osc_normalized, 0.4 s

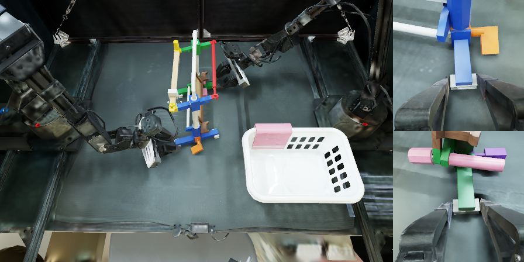R 174 -52 13, -24 81 -53, 96 28 1, 30. L -66 77 11, 26 -82 -52, -95 -31 1, 30. Camera -399 -5 674, 50 2 -87, 1 -100 -2

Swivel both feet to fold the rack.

[-0.067, -0.012, -0.002, 0.002, 0.004, -0.247, 0.98, 0.063, 0.012, 0.000, 0.005, 0.002, -0.247, 1.00]
